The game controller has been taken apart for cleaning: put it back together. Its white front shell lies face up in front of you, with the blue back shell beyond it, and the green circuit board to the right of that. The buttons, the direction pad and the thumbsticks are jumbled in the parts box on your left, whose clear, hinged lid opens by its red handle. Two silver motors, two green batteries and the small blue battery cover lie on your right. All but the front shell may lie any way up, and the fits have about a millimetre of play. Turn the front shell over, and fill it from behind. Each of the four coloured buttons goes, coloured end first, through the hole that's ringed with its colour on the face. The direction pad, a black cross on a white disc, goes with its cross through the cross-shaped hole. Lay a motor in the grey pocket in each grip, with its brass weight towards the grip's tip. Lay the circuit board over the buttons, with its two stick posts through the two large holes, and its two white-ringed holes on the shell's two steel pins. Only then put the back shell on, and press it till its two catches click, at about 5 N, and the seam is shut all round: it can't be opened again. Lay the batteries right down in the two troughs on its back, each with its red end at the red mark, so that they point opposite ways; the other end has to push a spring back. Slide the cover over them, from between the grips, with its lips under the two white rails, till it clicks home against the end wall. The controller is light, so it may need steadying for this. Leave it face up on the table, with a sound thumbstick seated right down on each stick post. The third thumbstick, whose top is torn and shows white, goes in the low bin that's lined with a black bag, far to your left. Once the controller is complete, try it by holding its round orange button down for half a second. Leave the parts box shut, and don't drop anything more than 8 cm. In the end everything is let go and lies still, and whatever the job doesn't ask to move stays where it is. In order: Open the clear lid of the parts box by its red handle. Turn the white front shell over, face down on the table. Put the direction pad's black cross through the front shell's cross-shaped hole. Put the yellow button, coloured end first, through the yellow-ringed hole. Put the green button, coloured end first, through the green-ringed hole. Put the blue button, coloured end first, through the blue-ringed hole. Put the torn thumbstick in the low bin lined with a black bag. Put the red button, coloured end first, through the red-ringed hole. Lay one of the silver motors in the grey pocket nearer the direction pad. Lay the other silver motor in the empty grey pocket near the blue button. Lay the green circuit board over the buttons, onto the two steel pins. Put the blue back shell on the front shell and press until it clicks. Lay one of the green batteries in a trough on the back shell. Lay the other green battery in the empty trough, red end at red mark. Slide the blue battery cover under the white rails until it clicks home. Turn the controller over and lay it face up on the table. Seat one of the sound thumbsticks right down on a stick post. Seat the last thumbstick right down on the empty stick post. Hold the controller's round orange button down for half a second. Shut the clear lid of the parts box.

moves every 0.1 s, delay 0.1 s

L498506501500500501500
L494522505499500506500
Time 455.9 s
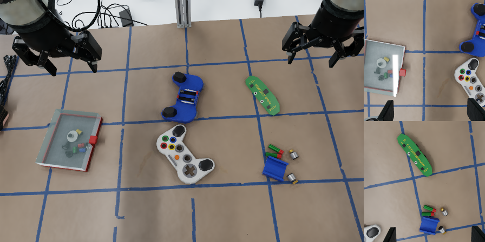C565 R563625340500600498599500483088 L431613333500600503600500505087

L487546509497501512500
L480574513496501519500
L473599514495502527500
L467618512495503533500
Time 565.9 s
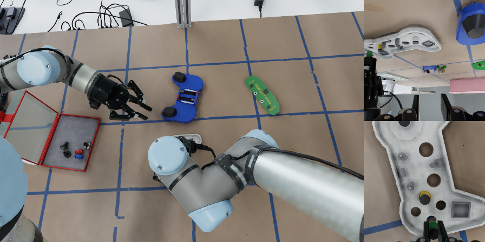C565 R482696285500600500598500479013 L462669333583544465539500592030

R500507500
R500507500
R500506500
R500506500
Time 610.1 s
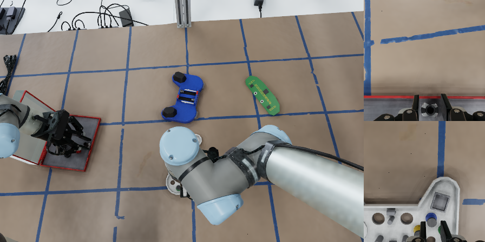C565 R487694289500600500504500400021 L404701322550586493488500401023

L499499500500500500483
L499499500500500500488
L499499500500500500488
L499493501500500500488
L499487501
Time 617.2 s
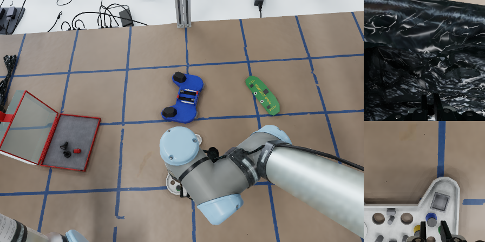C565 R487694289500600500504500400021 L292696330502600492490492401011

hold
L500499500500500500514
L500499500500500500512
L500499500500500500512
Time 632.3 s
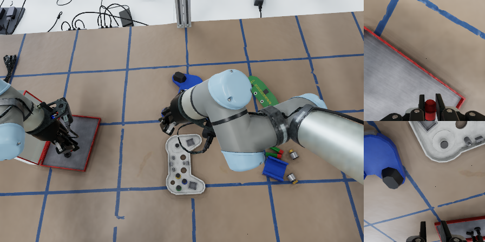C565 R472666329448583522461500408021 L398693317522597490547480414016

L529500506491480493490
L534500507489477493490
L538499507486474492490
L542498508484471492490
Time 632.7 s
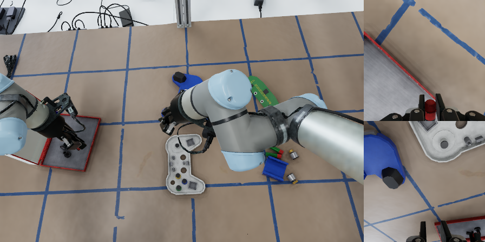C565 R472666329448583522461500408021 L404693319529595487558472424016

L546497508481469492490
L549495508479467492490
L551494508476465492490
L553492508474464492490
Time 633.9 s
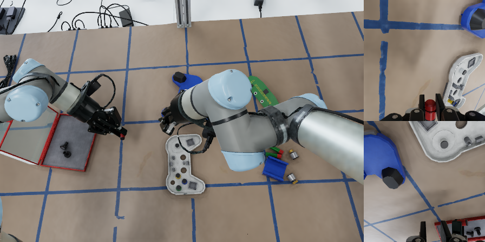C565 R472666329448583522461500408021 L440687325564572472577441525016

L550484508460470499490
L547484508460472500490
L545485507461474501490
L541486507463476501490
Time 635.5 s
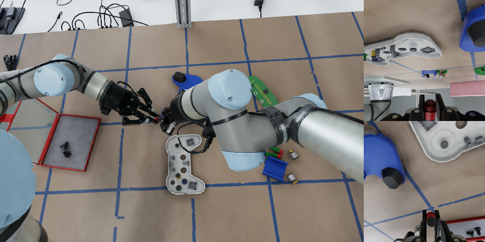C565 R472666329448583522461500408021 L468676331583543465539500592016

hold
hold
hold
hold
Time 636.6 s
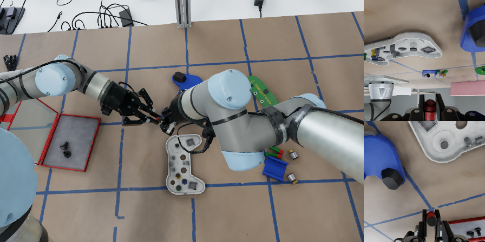C565 R472667329448583522461500408026 L469676331583543464539500592016

R496505502
R496505501
R496505501
R496505501
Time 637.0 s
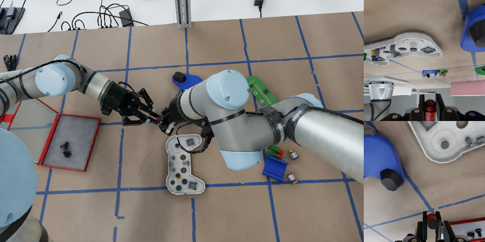C565 R471669329448583521461499408028 L469676331583543464539500592016

R497504501
R497504501
R497504501
R497504501
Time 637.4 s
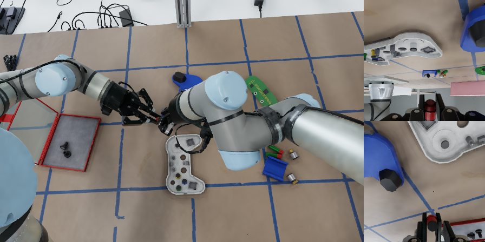C565 R471670330448583521461499408028 L469676331583543464539500592016

R497504502
R497504502
R497503502
R497503501
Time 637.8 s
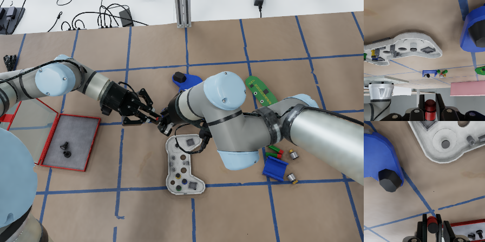C565 R470671330448583521461499408028 L469676331583543464539500592016

R497503501
R497504501
R497503501
R498503501
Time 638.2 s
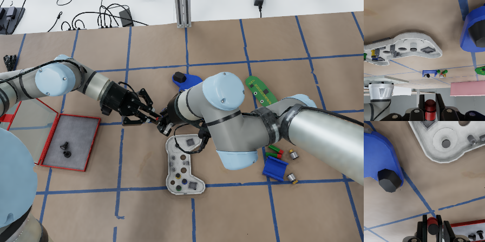C565 R469671330448583521461499408028 L469676331583543464539500592016

R498502501
hold
hold
hold
R499500500500500500473
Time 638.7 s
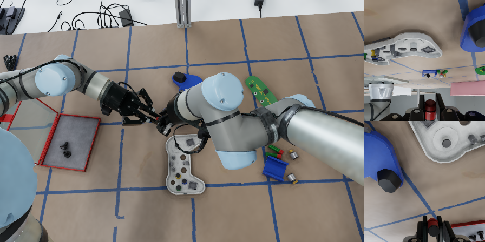C565 R469672330448583521461499408028 L469676331583543464539500592016

R500500500500500500473
R500499500500500500473
hold
R500500500500500500483
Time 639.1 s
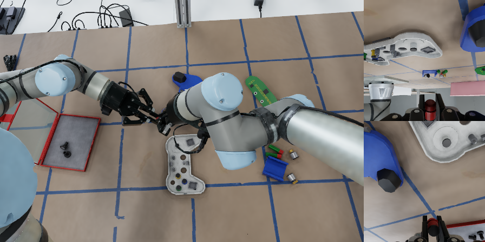C565 R469672330448583521461499408015 L469676331583543464539500592016

R500500500500500500487
R500500500500500500487
R500500500500500500487 L500500500500500500514
L500500500500500500513
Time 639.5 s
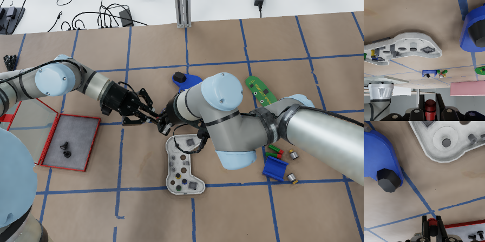C565 R469672330448583521461499408013 L469676331583543464539500592016

L496498501500500500513
L493496503500500500513
L490495504501500500509
L488494506
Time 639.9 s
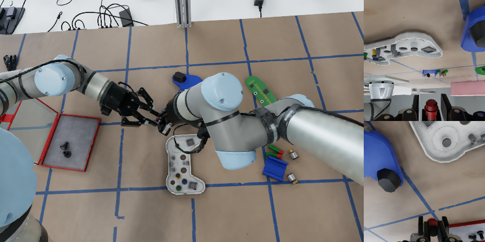C565 R469672330448583521461499408013 L468676331583543464539501592030

L488494506
L489494506
L489495506
L492496505
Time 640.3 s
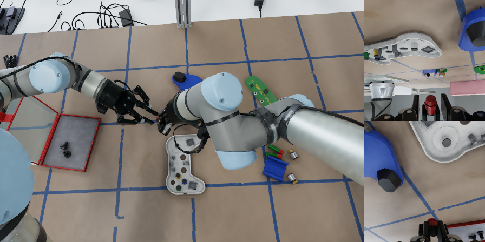C565 R469672330448583521461499408013 L465675332583543464539500592030

L492491504
L493487504
L492482504
L493482504
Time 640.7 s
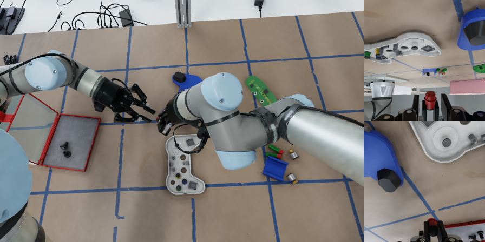C565 R469672330448583521461499408013 L464673333583543464539500592030

L495486503
L496491503
L498495502
L498497502
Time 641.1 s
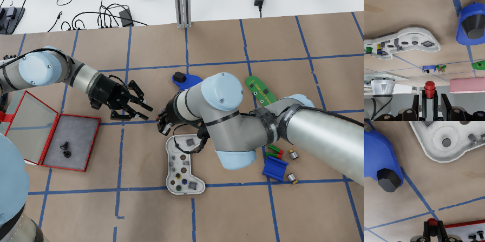C565 R469672330448583521461499408013 L462670333583543464539500592030

L499498502
L499499501
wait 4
R501494500
R501488500
R501485500
R500485501
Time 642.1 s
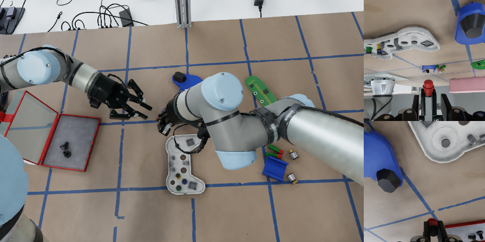C565 R469671330448583521461499408013 L462669334583543465539499592030

R500489501
R500493501
R500495501
R500497501
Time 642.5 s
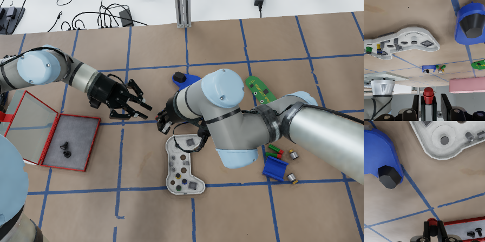C565 R469669330448583521461499408013 L462669334583543465539499592030

R500497501
R500498501
hold
hold
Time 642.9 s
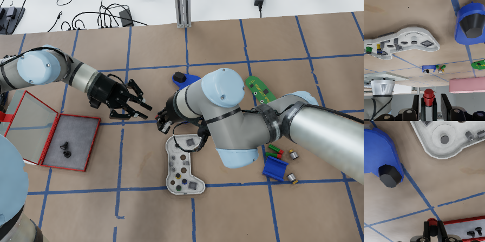C565 R469668330448583521461499408013 L462669334583543465539499592030

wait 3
R499508491499498496490
R497528467497492487490
R499553434494484474490
R506573401492474462490
R508564413493477466490
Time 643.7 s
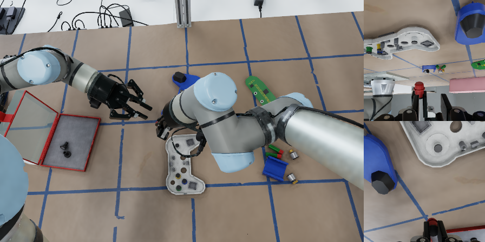C565 R469673324455588517466501406013 L462669334583543465539500592030

R518566401493472461490
R526557404493470462490
R527546417494473466490
R522532439496479475490
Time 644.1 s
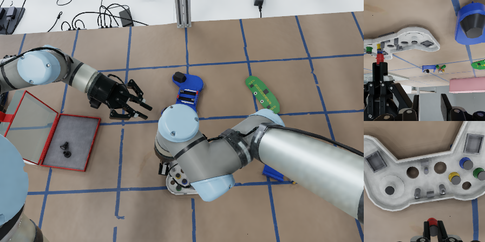C565 R472689301483598505489503401013 L462669334583543465539500592030

R516520462497487484490
R509511479498493491490
R505506489499497496490
R503504494
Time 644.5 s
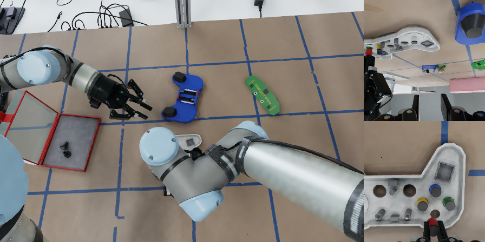C565 R476695289498600501503501400013 L462669334583543465539500592030

R502503497
R501502498
hold
hold
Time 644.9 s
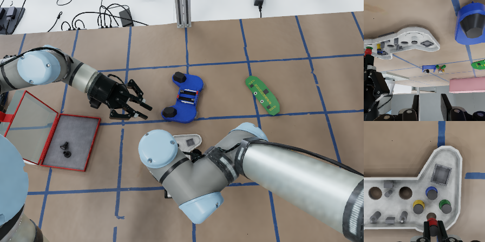C565 R477695288500600500504500400013 L462669334583543465539500592030

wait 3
R500502501
R500504501
R500505501
R500506500
R500506500
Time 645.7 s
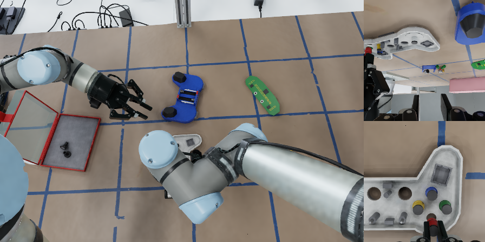C565 R477696288500600500504500400013 L462669334583543465539500592030

R500506500
R500505500
R500505500
R500504500
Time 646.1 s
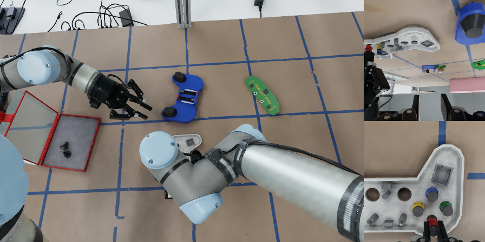C565 R477698288500600500504500400013 L462669334583543465539500592030

R500504500
R500504500
R500504500
R500504500
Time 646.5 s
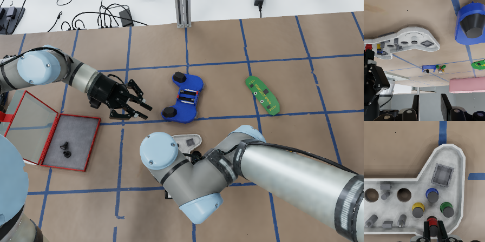C565 R477699288500600500504500400013 L462669334583543465539500592030

R500504500
R501504500
R501504500
R501504500
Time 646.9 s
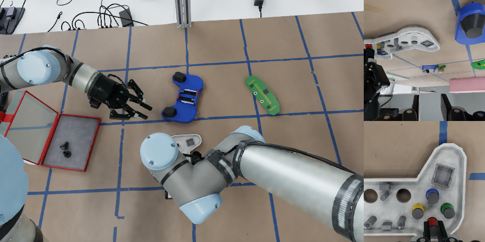C565 R477699288500600500504500400013 L462669334583543465539500592030

R500504500
R500503500
hold
hold
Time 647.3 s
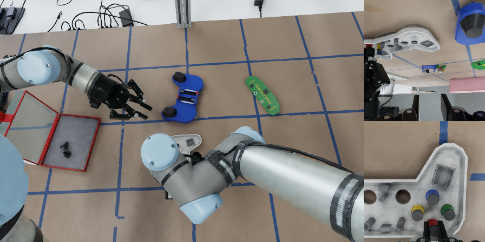C565 R477700288500600500503500400013 L462669334583543465539500592030

hold
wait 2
R500500500500499499514
R500499500500500499508
R500493500500500499508
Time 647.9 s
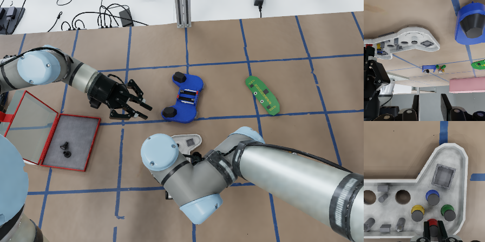C565 R477701288500600500504500400013 L462669334583543465539500592030

R500487500500500500508
R500481500500500500506
R500477501
R500478501
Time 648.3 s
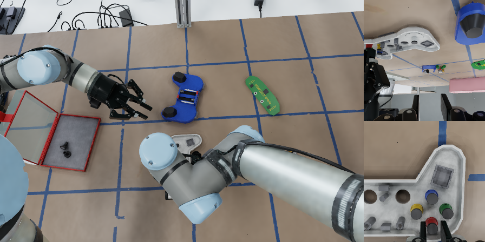C565 R477699288500600500504500400021 L462669334583543465539500592030

R499482501500492500500
R499487501500483500500
R499490501500476500500
R500492500500470500500
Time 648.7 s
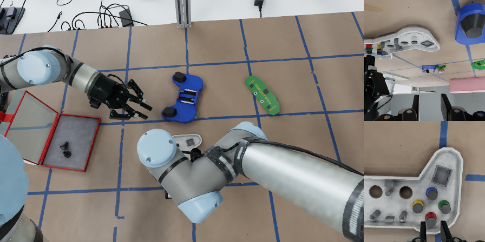C565 R477695288501600500510500400021 L462669334583543465539500592030

R500493500500468500500
R500493500501466501500
R499494500501466501500
R499494501501466501500
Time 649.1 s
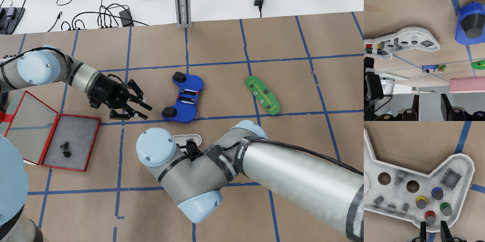C565 R477693288501600500535500406021 L462669334583543465539500592030

R500494500500466500500
R500494500500466500500
R500494500500465500500
R499494500501465500500
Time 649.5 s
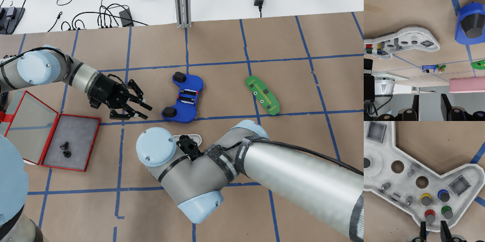C565 R477692288500600500560500420021 L462669334583543465539500592030

R499494500501465500500
R499494500501465500500
R500495501500474500500
R500496501500482500500
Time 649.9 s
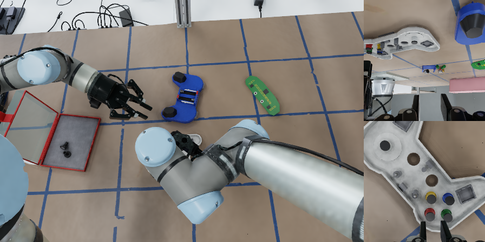C565 R477691288500600501581500441021 L462669334583543465539500592030

R500497501500490500500
R500497501500495500500
R500498501
R500498501
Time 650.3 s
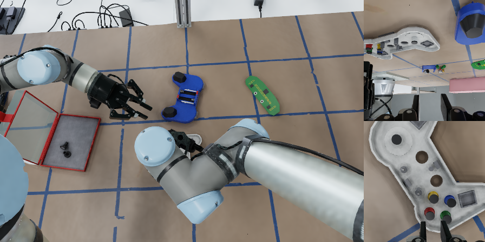C565 R477691288501600500587500451021 L462669334583543465539500592030

hold
hold
hold
hold
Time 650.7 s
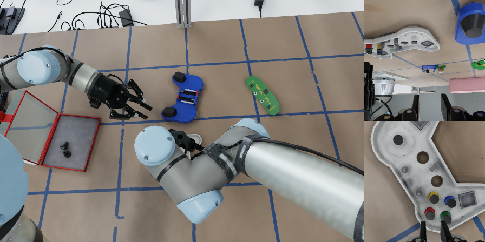C565 R477690288500600501587500451021 L462669334583543465539500592030

R501500501
R505500503500499500500
R511500506500497500500
R519501510500495500500
R528501514500492500500
R537501518500490500500
R545502521500487500500
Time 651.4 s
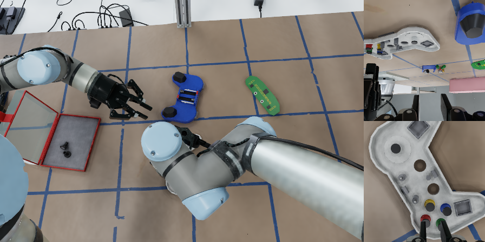C565 R481690291500600501589500454021 L462669334583543465539500592030

R553502522500485500500
R559502523500483500500
R565502523500482500500
R570503522500481500500
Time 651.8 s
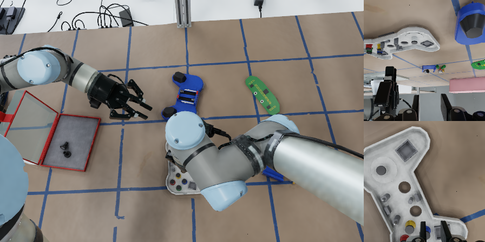C565 R493690296500600501594500465021 L462669334583543465539500592030

R574504519500479500500
R577504516500478500500
R579505513500477500500
R581505509500477500500
